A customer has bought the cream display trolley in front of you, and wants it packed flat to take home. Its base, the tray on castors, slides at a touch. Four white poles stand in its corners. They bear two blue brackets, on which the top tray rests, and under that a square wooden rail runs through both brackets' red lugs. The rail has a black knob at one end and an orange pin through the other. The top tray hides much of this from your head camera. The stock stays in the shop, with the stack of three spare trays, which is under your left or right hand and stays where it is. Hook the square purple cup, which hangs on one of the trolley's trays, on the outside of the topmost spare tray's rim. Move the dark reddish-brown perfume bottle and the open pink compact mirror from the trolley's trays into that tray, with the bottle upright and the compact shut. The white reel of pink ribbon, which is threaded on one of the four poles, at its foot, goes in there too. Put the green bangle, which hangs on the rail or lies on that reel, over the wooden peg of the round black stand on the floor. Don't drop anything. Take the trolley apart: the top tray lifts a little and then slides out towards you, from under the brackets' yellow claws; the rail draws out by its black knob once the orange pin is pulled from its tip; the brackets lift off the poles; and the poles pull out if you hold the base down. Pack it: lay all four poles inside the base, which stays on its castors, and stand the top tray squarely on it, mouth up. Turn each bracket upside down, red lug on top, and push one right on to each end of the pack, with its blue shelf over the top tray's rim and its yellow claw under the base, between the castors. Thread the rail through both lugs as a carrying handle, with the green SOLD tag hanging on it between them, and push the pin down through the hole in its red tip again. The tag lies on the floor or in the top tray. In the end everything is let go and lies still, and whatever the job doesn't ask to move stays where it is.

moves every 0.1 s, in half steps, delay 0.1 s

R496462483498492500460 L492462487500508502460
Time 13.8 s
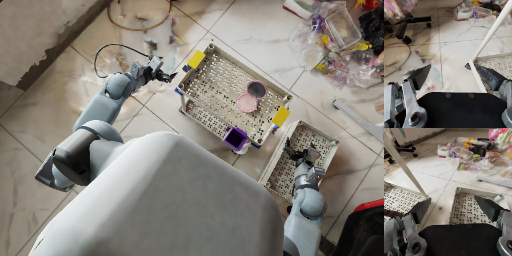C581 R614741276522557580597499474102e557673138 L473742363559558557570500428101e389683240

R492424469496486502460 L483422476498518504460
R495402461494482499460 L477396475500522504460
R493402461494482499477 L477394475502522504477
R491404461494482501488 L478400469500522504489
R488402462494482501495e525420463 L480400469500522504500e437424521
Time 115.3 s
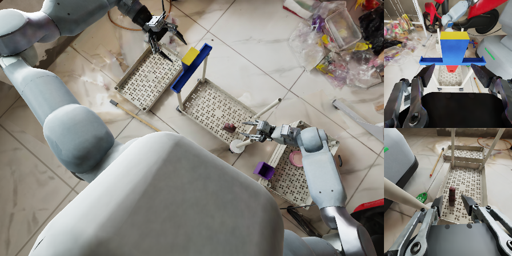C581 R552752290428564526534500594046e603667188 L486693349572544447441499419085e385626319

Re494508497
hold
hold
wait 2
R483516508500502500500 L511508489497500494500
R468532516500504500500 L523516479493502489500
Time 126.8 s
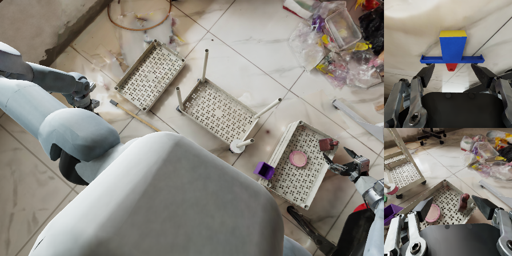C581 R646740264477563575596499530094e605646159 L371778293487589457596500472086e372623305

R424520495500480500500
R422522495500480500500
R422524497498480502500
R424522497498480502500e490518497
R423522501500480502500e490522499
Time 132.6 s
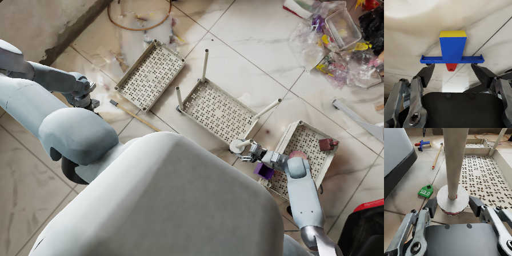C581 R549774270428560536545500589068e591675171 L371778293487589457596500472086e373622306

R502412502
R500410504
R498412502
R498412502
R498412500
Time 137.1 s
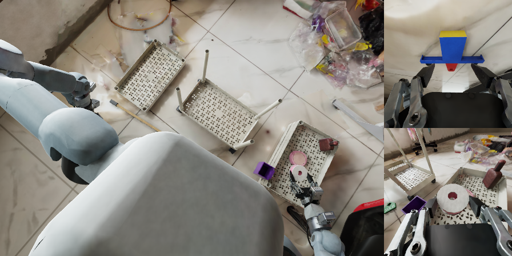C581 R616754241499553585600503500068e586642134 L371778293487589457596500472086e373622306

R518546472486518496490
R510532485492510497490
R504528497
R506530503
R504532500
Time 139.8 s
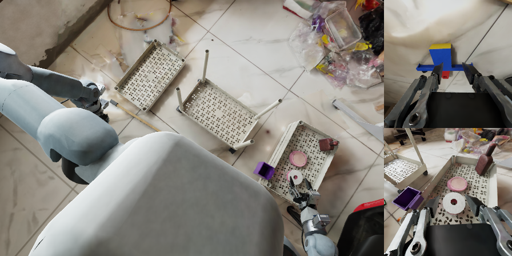C581 R617759235506561579600499492060e585639133 L384779297485596475594505465047e371619304

R454490563498480500460 L573492509521512492500
R458492565498480500460 L575490509521512492500
R459490570498478500474 L571488509521512492500
R464492568498478500489 L572486505519512490500
R464492568498478500500 L570484502520514488500
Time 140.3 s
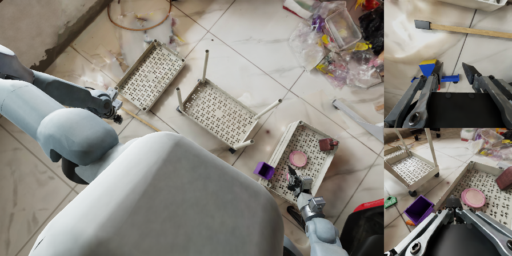C581 R606757249492563577599499511000e589641137 L402777302490599497590508457047e371619304

R462492568498478500500 L568484502520514488500
R460492568498478500500 L566480500518514486500
R460494568498478500500 L566478502518514486500
R458496567498480500500 L562476503518514486500
R458496567498480500500 L562474503518514484500
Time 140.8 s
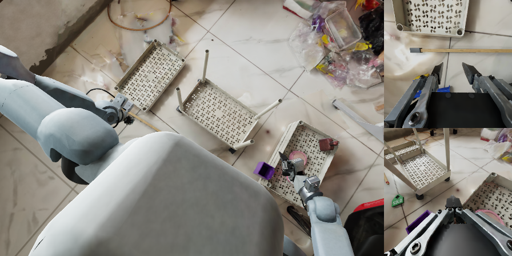C581 R596757264477566571595500530000e591650144 L419772306503599517585507447047e371619304

R454498563498480500500 L560472503518514482500
R454498561498482500500 L558470503518514482500
R451502557498482500500 L556468505518514482500
R449504556498482500500 L556466505516514482500
R449506554498482500500 L554466506517514480500
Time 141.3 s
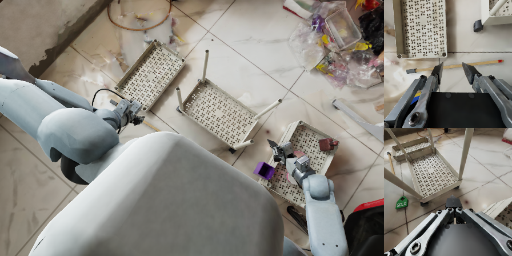C581 R583758278466568564589501546000e592661153 L436764309522592533578503437047e371620304

R447506552498484500500 L553464508519514480500
R448508548498484500500 L550466506519516480500
R444510548498484500500 L552464506517516480500
R444512546498486500500 L552466506517516480500
R442510545498486500500 L551464510517516478500
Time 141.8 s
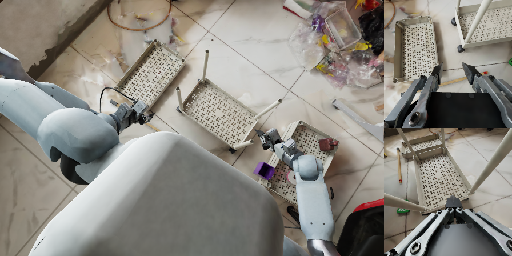C581 R569761290457570557581502559000e591672165 L451754312545579542568500427047e371620304

R443512541498486500500 L547466510517516478500
R443514541500486500500 L547466510517516478500
R443516539500486500500 L549466508517516478500
R443516539500486500500 L549464508517518478500
R443516541500488500500 L549464510515518476500e500514498
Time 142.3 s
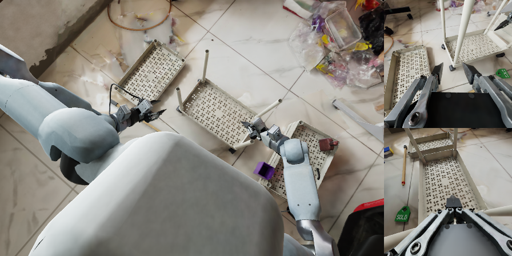C581 R554764300450571550573502569000e588680177 L466743315567559545557499418046e372622305

R443518539500488500500 L549462510515518474500
R441518537500488498500 L527480507510510485500
R443518537502488498500 L504498502
R441520537502486498500 L496502502
R443522535502486498500
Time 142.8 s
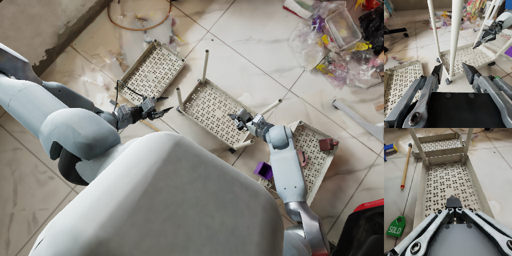C581 R539769310446571545565501576000e584686190 L474737316578546542548499412046e373625306

R467512522502492500500e480516530
R482524514e479514522
R488538513500498500500
R483542510
R493534505
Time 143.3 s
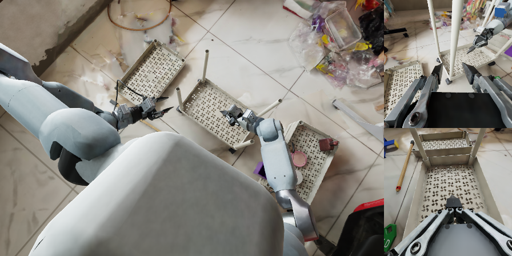C581 R531775315443570542560500580000e579690198 L474737316578546542548499412046e373625306

R502530502
R504526498
R502518500
R502516500
R502516502
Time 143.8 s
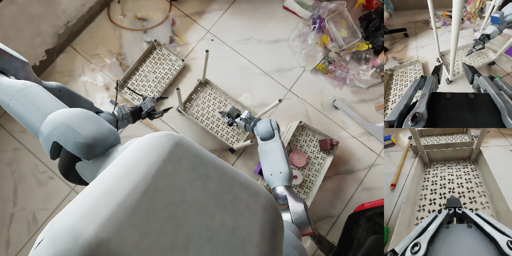C581 R530781315443570542559500580000e577692201 L473737316578546542548499412046e373625306

R502516500
R502516500
R502510500
hold
hold
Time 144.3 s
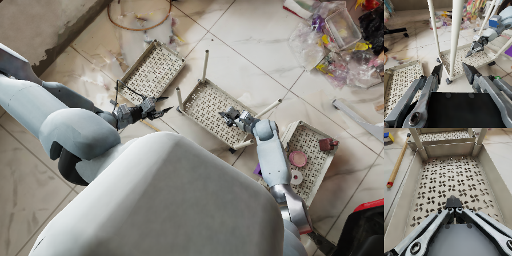C581 R530785315443570542559500580000e576692202 L473737316578546542548499412046e373625306

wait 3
L517510506
L537520514
L548522518502502498500
L547520524
L536518520
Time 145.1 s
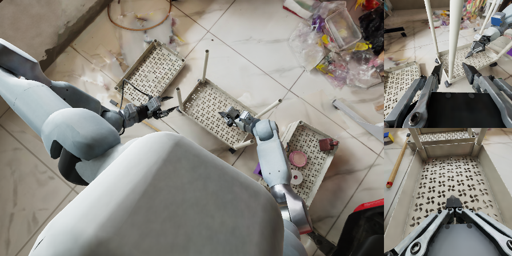C581 R530785315443570542559500580000e576692202 L479741318578546542548499412046e376630308

L528510518
L517506510502500500460
L511502505502500500460
L506500503502500500465e497506494
L506498503502502498484e495504493
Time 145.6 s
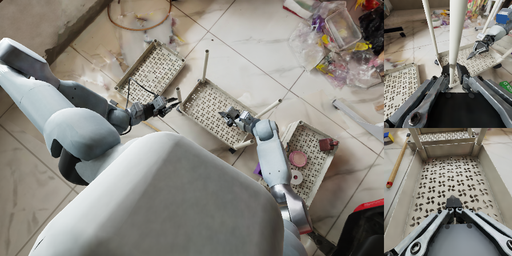C581 R530785315443570542559500580000e576692202 L484744321578546542548500412016e378634310

L504498500500502498485
L502498500500500500485
L502498500500500500485
hold
L502482500
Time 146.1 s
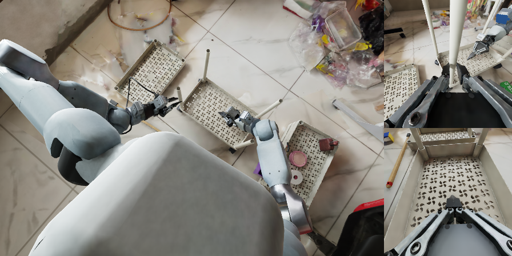C581 R530785315443570542559500580000e576692202 L484744321578546542547500412016e377634309

L502468500
L504442500
L510424501
R522484487494508503540 L526444501489490495490
R541468475489518509540 L542476499475480493490
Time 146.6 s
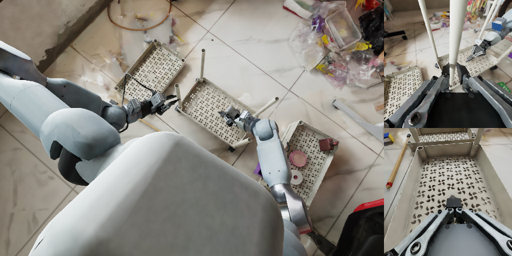C581 R531784315443570542560501580003e576692201 L483735322577547543549499413016e374627307

R552456470491520511538 L553492494469478490490
R548456468493518509519 L555492497469478490490
R547458465493516509507 L553496496469478490490
R547458465493516509500 L555498499471480490490
R547460463497514508500 L555502499471480492490
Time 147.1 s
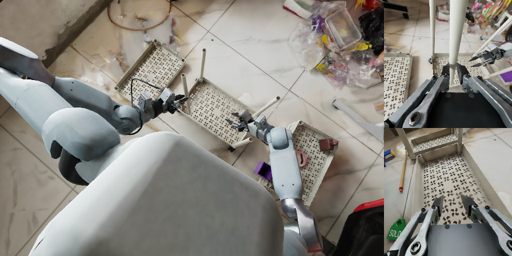C581 R544775307445570545572512569045e582688189 L493735322570555545566473430016e377632309

R545460461499512506500 L554502501469478492490e515538506
R544462455499512506500 L552504500469478490490e516540504
R542462455499512506500 L548508500469478490490
R540464450502512504500 L549512498469480492490
R536462450504512502500 L550512502471480492490
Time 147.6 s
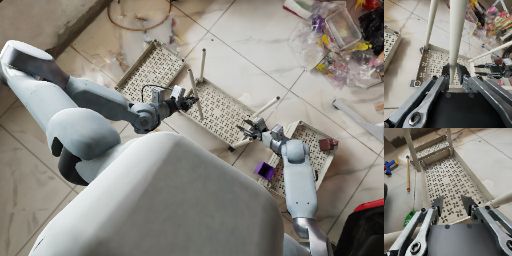C581 R556765297447568551578517560045e586681175 L504739321565564541576452456016e382641311

R531462447504512500500 L550514506471478490490
R527460445506512501500 L548516506471478490490
R519458442508512499500 L545518508471478490490
R515460439508512499500 L545518508471478492490
R501458438510512499500 L545520508471478492490e523546493
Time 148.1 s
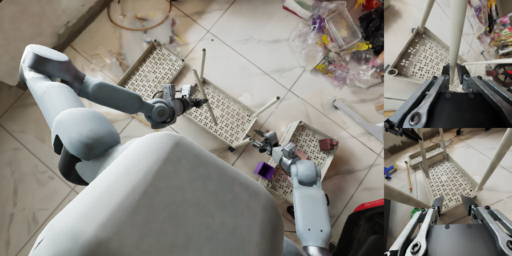C581 R565756284453565560585514551045e587670157 L514745321562571534578438488016e389650314

R498458437510512497500 L545522508471478490490e522548489
R486458436512512497500 L540528505469478492490
R479456437514514498500e477428427 L540530505469478492490
R467458438514516498500e468432430 L543530507469478492490
R461458443516516500500 L541534507469478492490
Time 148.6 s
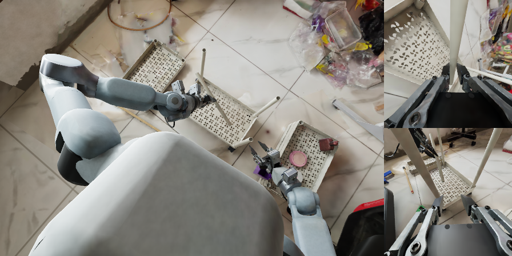C581 R565746270465558573591505540045e584653139 L525751321561575525572435522016e395661312

R452458448518514502500 L541536511469478492490
R452460450520514502500 L541538511468480494490
R466476468512508503500 L540542515468480494490
R486494484 L542542517468478494490e535564460
R500494500 L542548519466478496490e538572448
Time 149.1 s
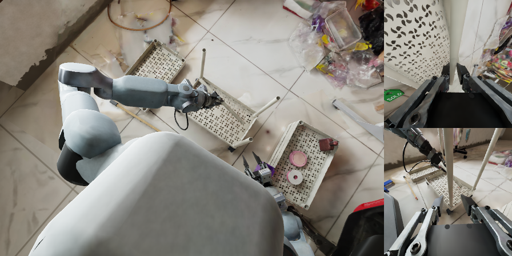C581 R556738259472548583595501531045e576643128 L535761323562578514561442554016e403671310

R500496502 L542552519464478496490
R498496502 L524556521478484497490
L508556515492492501490e527542459
L502550502e522542450
L502528498
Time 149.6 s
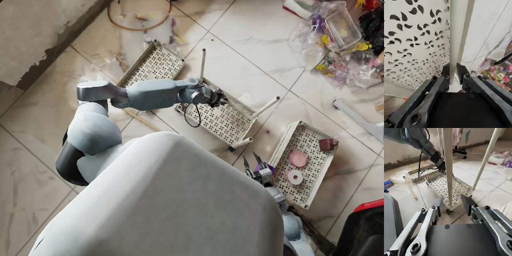C581 R556738260473548584595501531045e576642128 L542773326562578506552452571016e412684300

L500522502
L502520502e512522469
L504522498e513526461
L500518496
L500516498
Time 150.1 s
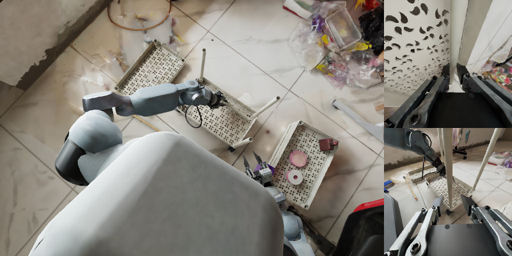C581 R556737260472547584595501531045e576642128 L542779326562578506552453571016e415689293

L502514500
L504514497e511516475
L502516498e512518471
L502510496
L498504500
